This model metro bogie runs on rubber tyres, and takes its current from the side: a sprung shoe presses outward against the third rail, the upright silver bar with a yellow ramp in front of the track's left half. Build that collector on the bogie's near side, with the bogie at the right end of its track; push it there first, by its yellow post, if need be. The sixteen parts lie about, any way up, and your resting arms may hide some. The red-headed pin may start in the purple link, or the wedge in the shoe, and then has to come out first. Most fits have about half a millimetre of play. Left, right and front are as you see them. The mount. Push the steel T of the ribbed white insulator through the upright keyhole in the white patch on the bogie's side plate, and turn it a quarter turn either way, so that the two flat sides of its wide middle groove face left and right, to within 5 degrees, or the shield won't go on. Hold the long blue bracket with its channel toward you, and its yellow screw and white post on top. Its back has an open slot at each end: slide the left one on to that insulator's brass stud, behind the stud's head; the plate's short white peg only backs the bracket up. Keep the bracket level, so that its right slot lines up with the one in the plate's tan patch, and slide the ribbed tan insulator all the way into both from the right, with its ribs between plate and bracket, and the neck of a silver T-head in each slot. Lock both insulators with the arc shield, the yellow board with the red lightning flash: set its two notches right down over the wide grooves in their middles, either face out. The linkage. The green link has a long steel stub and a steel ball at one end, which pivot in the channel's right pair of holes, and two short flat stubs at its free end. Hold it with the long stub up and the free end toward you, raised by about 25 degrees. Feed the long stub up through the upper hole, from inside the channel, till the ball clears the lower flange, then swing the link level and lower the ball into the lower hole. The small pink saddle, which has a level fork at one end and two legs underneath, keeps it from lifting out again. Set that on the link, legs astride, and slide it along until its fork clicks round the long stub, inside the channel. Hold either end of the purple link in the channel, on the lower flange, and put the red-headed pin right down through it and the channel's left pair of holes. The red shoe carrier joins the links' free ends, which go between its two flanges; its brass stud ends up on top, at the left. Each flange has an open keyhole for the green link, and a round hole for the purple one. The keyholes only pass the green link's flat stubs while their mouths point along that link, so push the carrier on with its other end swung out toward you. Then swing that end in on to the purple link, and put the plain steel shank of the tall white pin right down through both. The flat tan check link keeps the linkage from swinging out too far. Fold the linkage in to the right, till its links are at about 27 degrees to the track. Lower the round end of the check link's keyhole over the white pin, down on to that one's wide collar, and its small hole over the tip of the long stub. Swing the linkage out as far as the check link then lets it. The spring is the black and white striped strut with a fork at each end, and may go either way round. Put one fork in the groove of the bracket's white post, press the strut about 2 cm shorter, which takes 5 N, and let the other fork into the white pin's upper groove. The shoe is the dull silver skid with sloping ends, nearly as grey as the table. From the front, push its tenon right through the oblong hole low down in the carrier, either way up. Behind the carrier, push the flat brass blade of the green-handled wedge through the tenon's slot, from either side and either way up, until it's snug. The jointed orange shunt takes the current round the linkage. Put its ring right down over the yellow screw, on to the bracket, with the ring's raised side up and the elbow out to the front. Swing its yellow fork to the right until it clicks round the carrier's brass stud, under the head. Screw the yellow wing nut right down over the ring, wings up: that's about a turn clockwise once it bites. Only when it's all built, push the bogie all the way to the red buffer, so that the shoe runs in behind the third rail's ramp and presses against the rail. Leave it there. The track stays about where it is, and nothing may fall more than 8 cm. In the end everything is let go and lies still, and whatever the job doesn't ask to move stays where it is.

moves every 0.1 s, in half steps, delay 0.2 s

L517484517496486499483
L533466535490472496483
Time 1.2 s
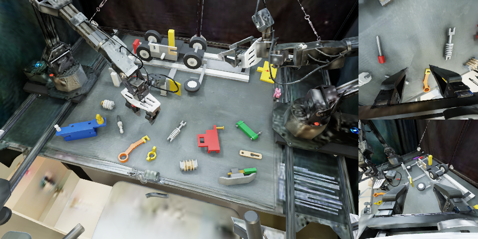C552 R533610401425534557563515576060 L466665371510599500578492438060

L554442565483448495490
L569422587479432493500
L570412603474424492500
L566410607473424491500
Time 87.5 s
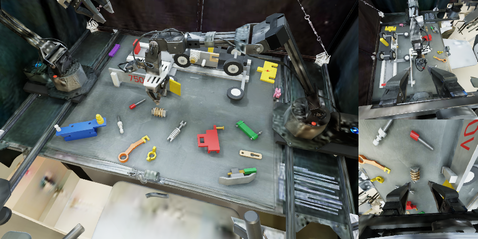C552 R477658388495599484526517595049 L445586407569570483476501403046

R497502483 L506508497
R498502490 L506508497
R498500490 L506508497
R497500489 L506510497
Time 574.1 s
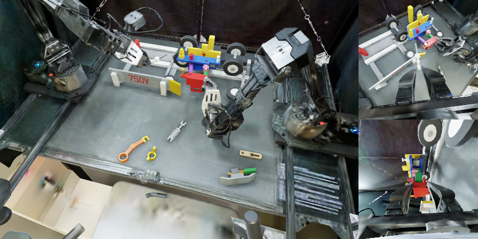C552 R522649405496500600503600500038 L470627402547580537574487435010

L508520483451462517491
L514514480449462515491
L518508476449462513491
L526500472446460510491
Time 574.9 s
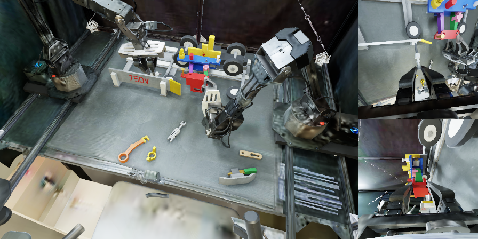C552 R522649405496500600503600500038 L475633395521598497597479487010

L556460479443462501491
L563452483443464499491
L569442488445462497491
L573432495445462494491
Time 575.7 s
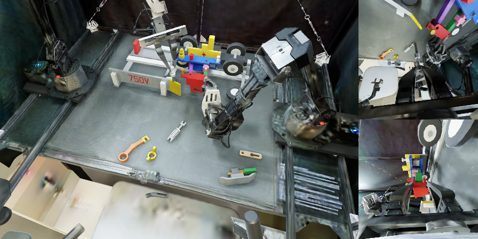C552 R522649405496500600503600500038 L494619393530582451592489537010

L561466581471482489491
L543486582484490493491
L530494573491494495491
L514502541494498497491
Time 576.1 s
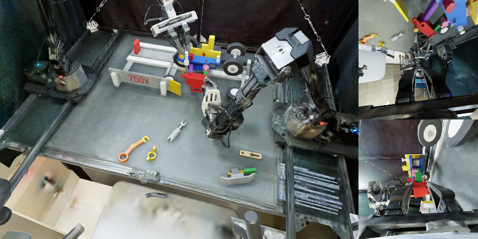C552 R522649405496500600503600500038 L504615405539571441586494550010

L505508513496500502491
hold
L501490496
L501486496
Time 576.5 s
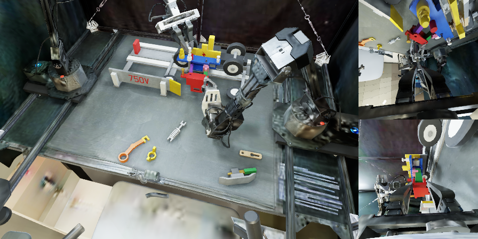C552 R522649405496500600503600500038 L505619411538571441586497551010

L504486496
L504486496
L504486496
L504484496
L504484496
L503482497
L501486499
L501488499
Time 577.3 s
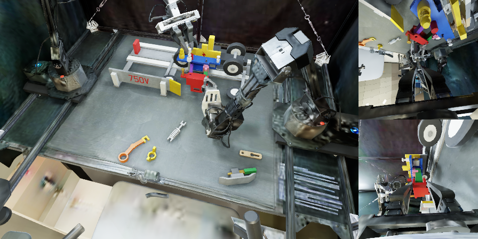C552 R522649405496500600503600500038 L505619410538571440586497551010

L503488500
L503488497
L503488497
L501488499
L501488499
L501488499
L503488500
L503488497
L501496499
L501504499
L501504499
L499512499
L497514497
L499512499
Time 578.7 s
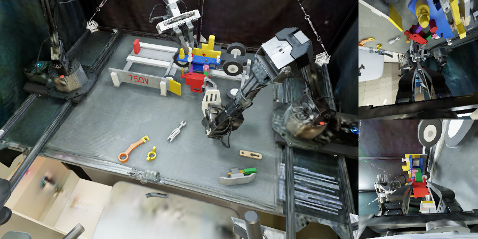C552 R522649405496500600503600500038 L506619410539570440586495551010

L499512499
L497516497
L497518497
L499512499
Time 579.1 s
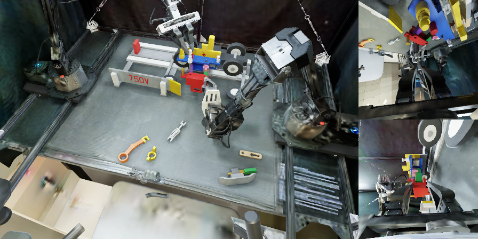C552 R522649405496500600503600500038 L506621411539570440586495551010

L499510499
L497508497
L499504499
hold
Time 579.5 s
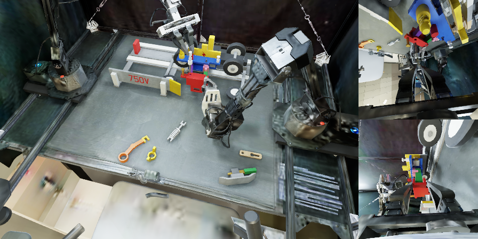C552 R522649405496500600503600500038 L506622411539570440586495551010

L499504499
L497502497
hold
L497504500
L499502499
L499504499
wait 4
L494502492503500497491
L494500486508502494491
L491496483510504493491
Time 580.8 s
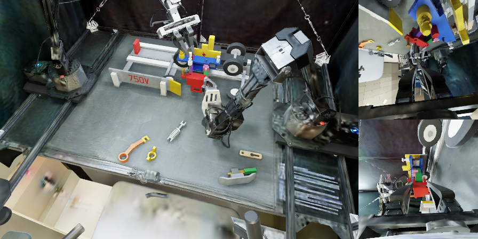C552 R522649405496500600503600500038 L506623411539570440586496551010

L493488485507504493491
L496486490504502496491
L500492500
L502494504
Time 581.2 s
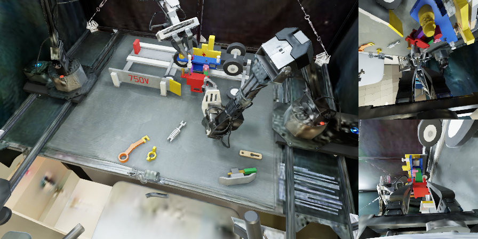C552 R522649405496500600503600500038 L505625409540571442586492550010

L503498508501498499491
L503498508
L504496507
L503498506
L503498506
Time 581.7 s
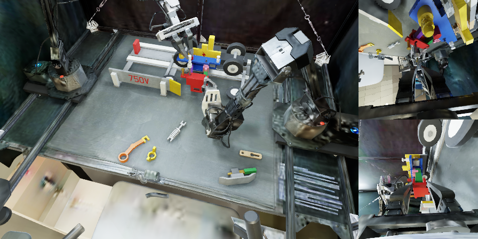C552 R522649405496500600503600500038 L506625409540571443586492550010

L502500504
L503498506
L502496504
L502496504
L502496504
L502496507
L502496504
L502498504
L502496504
L502498504
L502502507499498501491
L502506510
L502506510
L502504510
L502506507501498501491
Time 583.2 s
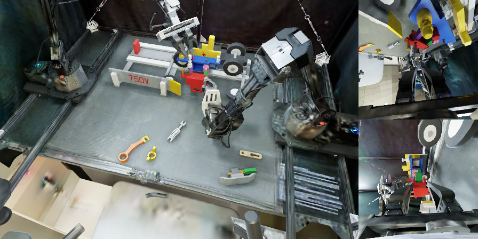C552 R522649405496500600503600500038 L506625410541571443586492551010

L500508506
L502508504
L499512504
L499512501
L497510503
L497510506
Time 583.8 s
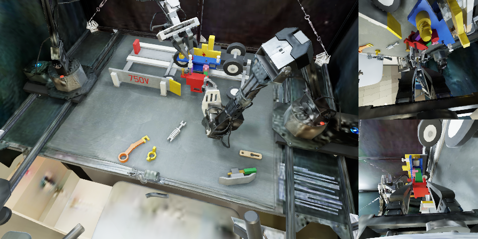C552 R522649405496500600503600500038 L506626410541571443585492551010

L499506504
L500500500501502499491
L500500500
hold
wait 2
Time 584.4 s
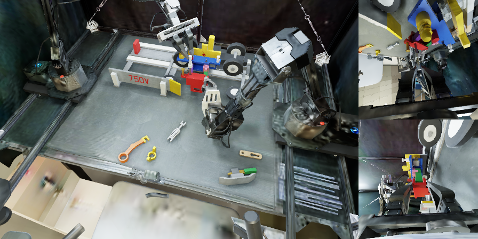C552 R522649405496500600503600500038 L506626410541571443586492551010

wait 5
L497506500
L497512500500498503491
L497512500
L500514500
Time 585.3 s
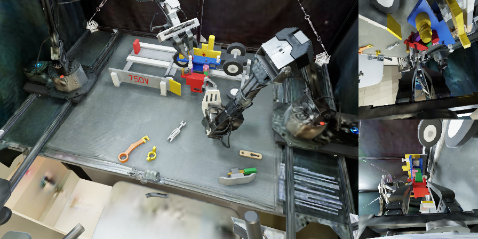C552 R522649405496500600503600500038 L506627410541572443586491551010

L499514501
L499514499
L497506500
L499500499499500499491
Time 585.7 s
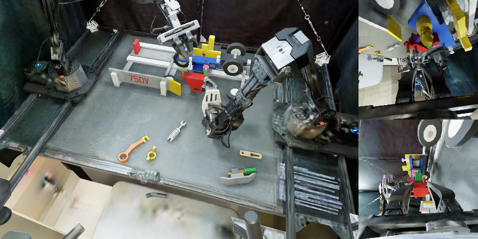C552 R522649405496500600503600500038 L506629410541572444586492551010

hold
hold
hold
hold
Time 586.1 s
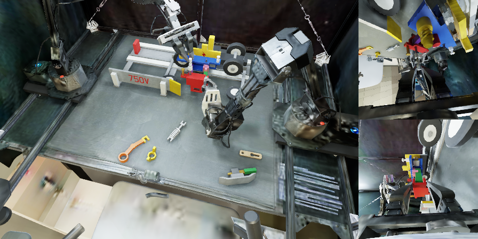C552 R522649405496500600503600500038 L506629410541572444586491551010

hold
hold
hold
L498504496503502500491
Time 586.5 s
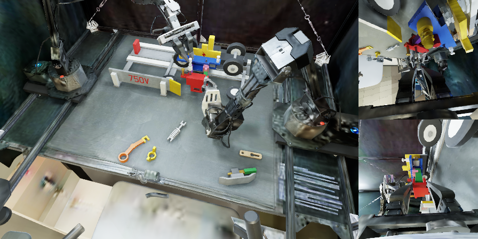C552 R522649405496500600503600500038 L506629410541572443586491551010

L496512490
L498514490
L498514490
L497514492
L497516492
L498518493
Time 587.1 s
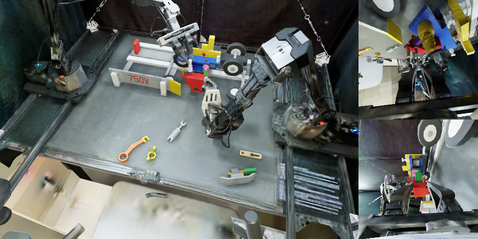C552 R522649405496500600503600500038 L506631410541572444585490551010

L498520493
L500514497
L500510503501500501491
L500510503
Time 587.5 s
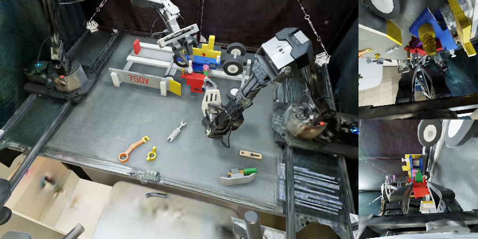C552 R522649405496500600503600500038 L506632410542572444586490551010

L500512500
L500510500
L500510500
L499510499
L499510499
L500510500
L500508500
L500510500
L500510500
L500510500
L500510500
L500510500
L500510500
L499508499
L500508500
L499514501
L499518501
L499522499
L497526497
L497526500
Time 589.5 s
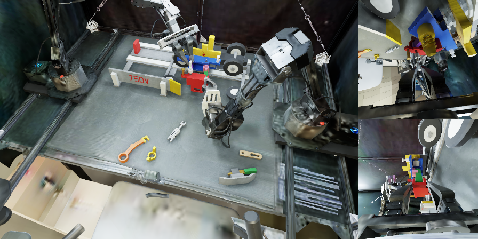C552 R522649405497500600503600500038 L506632410543571444585489551010

L497528503
L499526504
L497522503
L497518500
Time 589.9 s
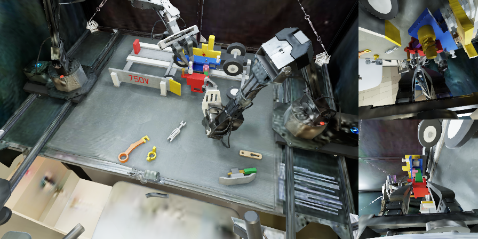C552 R523649405497500600503600500038 L507633410543571444585489551010

L497518500
L497518500
L497518500
L496518502
L496518502
L497516503
L496514502
L497512503
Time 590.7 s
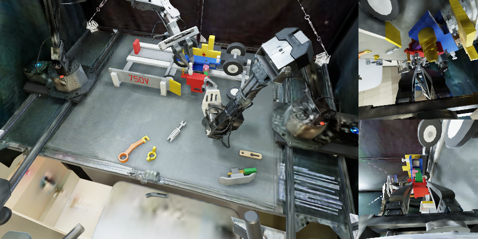C552 R522649405497500600503600500038 L507634410542571444585489551010

L497512503
L497512503
L496514502
L497514500
L499512501
L499512501
L496512502
L496512502
L499510501
L499510501
L499510501499500504491
L500510500
L500510500500500508491
L499512499503502511491
L497512500506500506491
L497514503508500500491
L497512500507500496491
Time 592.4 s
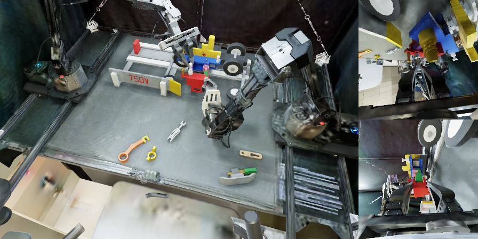C552 R522649405497500600503600500038 L507634410540573444586491551010

L497512500507500493491
L497508500501502493491
L494506500496502493491
L494504503493502499491
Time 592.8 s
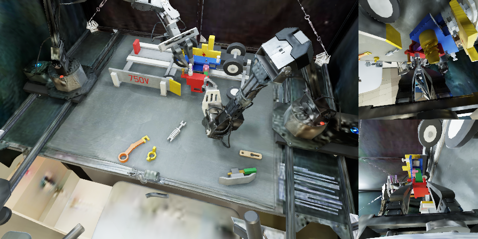C552 R522649405496500600504600500038 L506635410543572446585487551010

L494506506490500504491
L497506506492500509491
L502508507495498511491
L504508504500498511491
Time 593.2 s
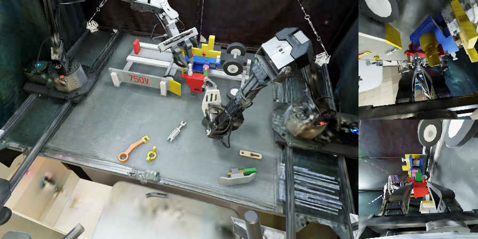C552 R522649405496500600503600500038 L506635410543570443586488550010

L504508498504500510491
L500508500506500503491
L496506502506502497491
L496508502
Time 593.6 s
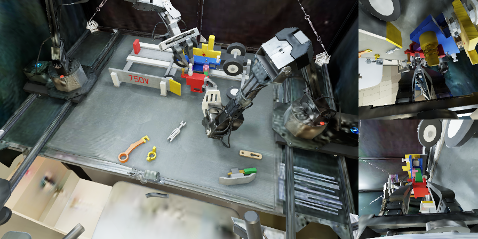C552 R522649405496500600503600500038 L507635410541571443585492551010

L496506502
L497504500
L497506500
L497506503
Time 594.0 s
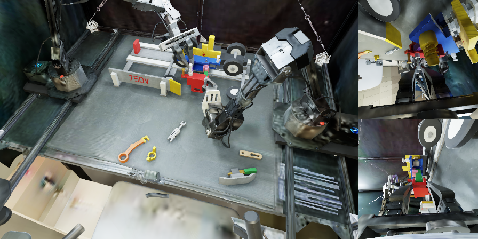C552 R523649405497500600503600500038 L507635410542571444585490551010

L496508502
L497506500
L497506503
L496506502
L497506500
L497504500
L496506502
L497506503
L496506502
L496506502
R499500499500500500522 L496506502
R499500499501500499522 L496506502
R500498500501502499515 L497506503
L497504500
L497504503
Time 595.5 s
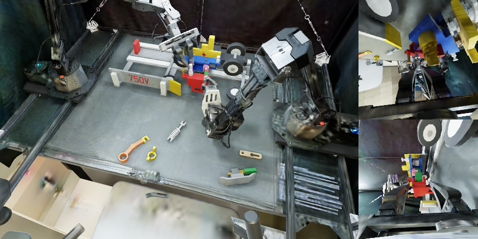C552 R522650405496500600503600500058 L507635410542571444586489551010

L496504502
R504498501 L497504503
R500498486 L496504502
R496502469500500500500 L496506502
R495500459 L497506503
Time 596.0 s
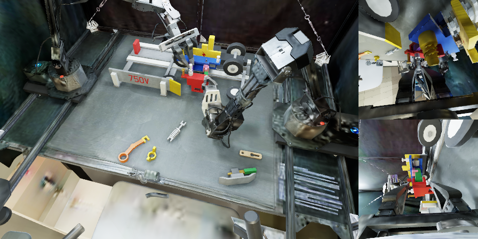C552 R522649405497500600503600500058 L507635410542571444586489550010

R499500458 L496504502
R501500465 L497504503
R501500476 L496504502
R500500480 L496506502
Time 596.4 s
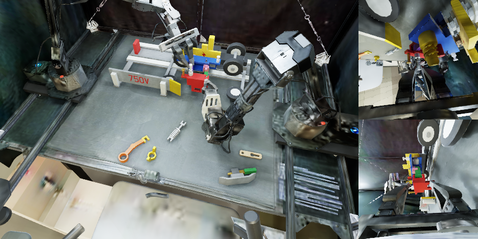C552 R522650399496500600503600500058 L507635410542571444586489550010

R500500480 L496504502
R499500477 L496506502
R499500477 L496504502
R503500489 L496504502
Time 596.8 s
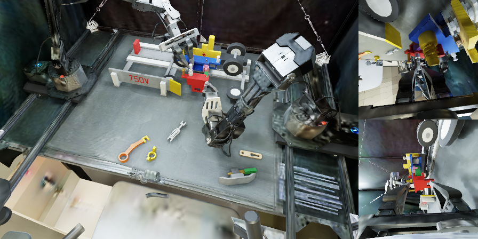C552 R522650396497500600503600500058 L507635410542571444586489550010

R506498497501502499500 L499504501
R506498500 L497504503
L497506500
L497504500
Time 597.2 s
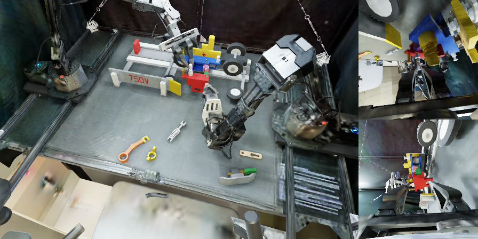C552 R522650395497500600503600500058 L507635410542571444586489550010

L497504500
L499504501
L499504501
L499504501
L497504500
L497504503
L497504500
L497504503
L499504501
L499504501
R504476504495502523500 L499504501
R510452510490506546500 L499504501
R509434508485510568500 L499504501
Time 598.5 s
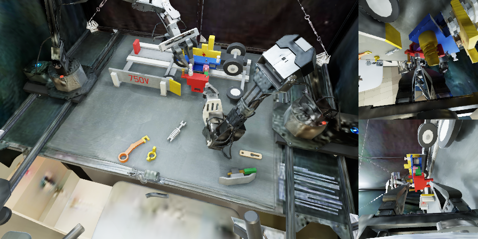C552 R523649395498500600500600500058 L507635410542571444586489550010

R507428510481512578500 L497504503
R512430511481514581500 L499504501
R513432512482516580500 L499504501
R517434514482518580500 L497504503
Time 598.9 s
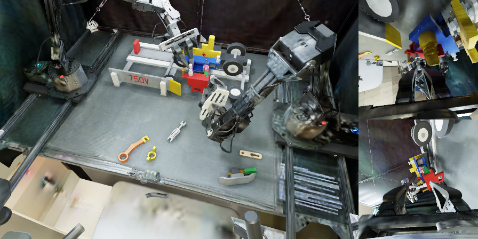C552 R524638396502510600457590492058 L507635410542571444586489550010

R519434512484518581500 L499504501
R520434511482520582500 L500502503
R520436511484520581500 L499504501
R522438512482520582500
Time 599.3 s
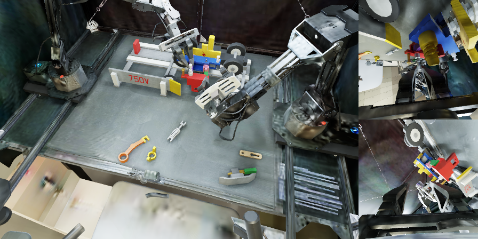C552 R528627397505521598419558492058 L507635410542571444586489550010

R524440512484520581500 L497504503
R527442512482524580500 L499504501
R529446511482526580500 L497504500
R531454511484526578500 L499504501
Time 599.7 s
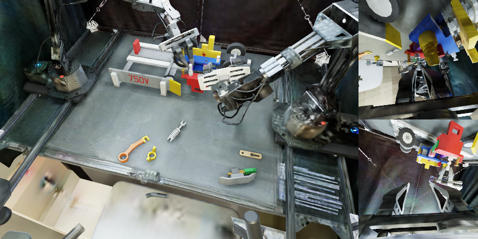C552 R534616399505534594400508502058 L507635410542571444586489550010

R534460510483526575500 L499504501
R533470509483526575500 L497502503
R530478509482526577500 L499504501
R528488508483528575500
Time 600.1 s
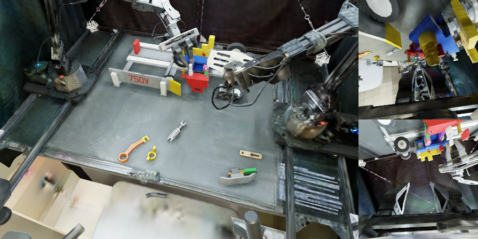C552 R539609400502543590407468517058 L507635410542571444586489550010

R527494506482530574500 L497506503
R524506506482532574500 L499504501
R523512505481532575500 L499504501
R521520504479532574500 L497504500
